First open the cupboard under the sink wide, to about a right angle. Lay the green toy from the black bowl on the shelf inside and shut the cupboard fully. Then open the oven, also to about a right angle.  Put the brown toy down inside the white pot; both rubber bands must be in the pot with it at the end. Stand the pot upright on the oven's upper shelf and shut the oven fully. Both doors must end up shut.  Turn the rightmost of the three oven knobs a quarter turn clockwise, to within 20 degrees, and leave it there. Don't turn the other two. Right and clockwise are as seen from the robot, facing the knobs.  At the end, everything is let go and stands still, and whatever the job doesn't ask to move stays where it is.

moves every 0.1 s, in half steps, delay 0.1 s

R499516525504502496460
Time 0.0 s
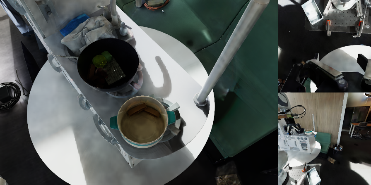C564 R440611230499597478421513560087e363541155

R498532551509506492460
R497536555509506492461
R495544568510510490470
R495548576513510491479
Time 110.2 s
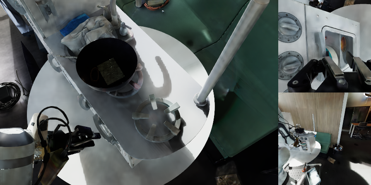C564 R465677291573564524448575458044e403539213

R500446459467462465500
R497450453466462466500
R489460447464464468500
R485466446461466468500
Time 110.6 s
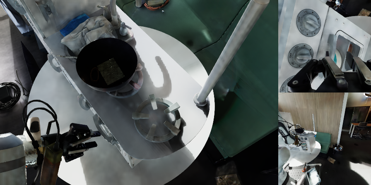C564 R467670289579554529472575440044e401538209

R485468446461468468500
R486468450460470466500
R487468451461470465500
R490466452461472465500
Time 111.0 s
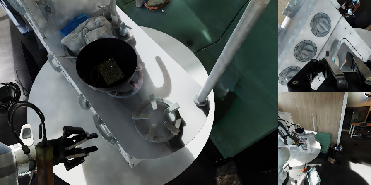C564 R467666286583544533495566425044e399536206

R492468453460474463500
R494468456460476463500
R496468457460476463500
R496468457460476463500
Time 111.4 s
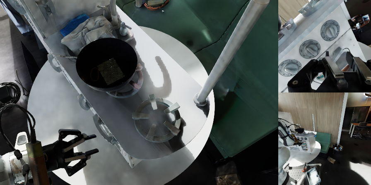C564 R468661284586534538517552416044e398535204

R496468457459476462500
R496470457459478462500
R497470456459478462500
R510476464461480465500
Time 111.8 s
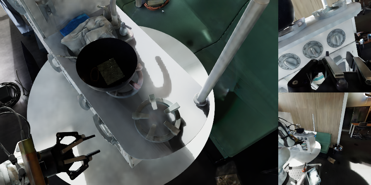C564 R469656283587523543536532412044e397535203

R524480470463482466500
R536492477471488478500
R542502480479496487500
R540512484485500495500
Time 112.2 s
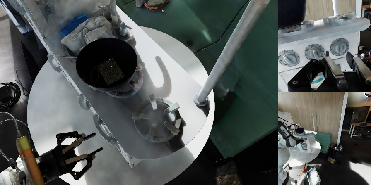C564 R473652283586515549547516413044e398535202

R530518485487502498500
R527524488489502500500
R526528487489504502500
R526528487489504502500
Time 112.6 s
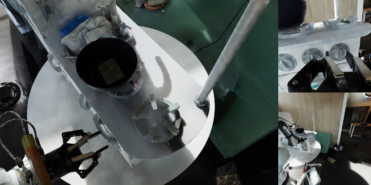C564 R476652285586514549548514413044e399535203

R526528487490504504500
R525528485490504504500
R526528484490504504500
R522528482490502504500
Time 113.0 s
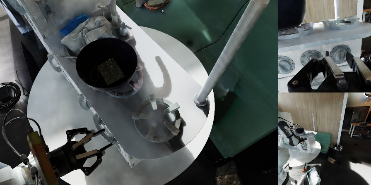C564 R479652286586514549547514413044e401536205

R516528479490502504500
R511526476490504504500
R508526476491504505500
R505524476491504505500
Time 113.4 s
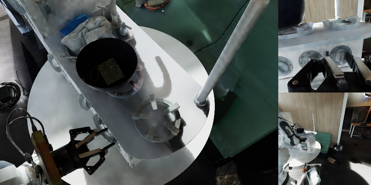C564 R480652287586513549548513413044e401537206

R505522476491504505500
R504522477491504505500
R502516482493502504500
R499508487
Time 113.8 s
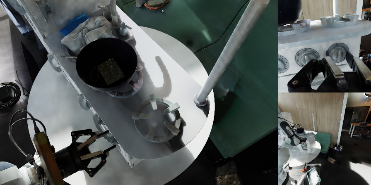C564 R481655285586516548547511412044e402537207

R497502491
R496498496
R497496497
R499494499
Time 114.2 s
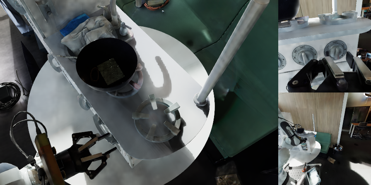C564 R481656284586518548546510412044e402537207

R499494499
R499494499
R499494499
R499494499
R499494499
R499496499
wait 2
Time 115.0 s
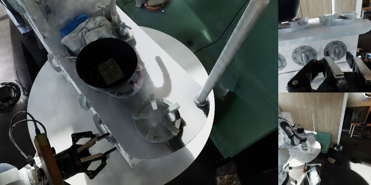C564 R481655284586517548546511412044e402537206

hold
hold
hold
R500500500500500500460
R500500500500500500460
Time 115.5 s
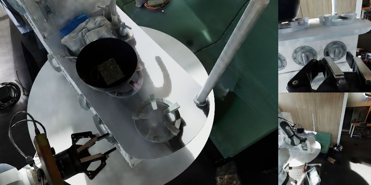C564 R481655284586517548546511412041e402537206

R500500500500500500460
R500500500500500500468
R500500500500500500477
R500500500500500500486
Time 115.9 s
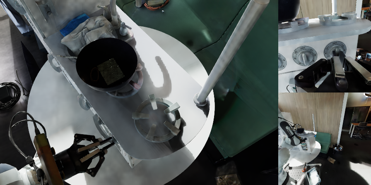C564 R481655284586517548547511412009e402537206

R500500500500500500491
R501500501500500500491
R501500501500500500491
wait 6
R501500501528506515491
R501500501556512530491
R501500501581516545491
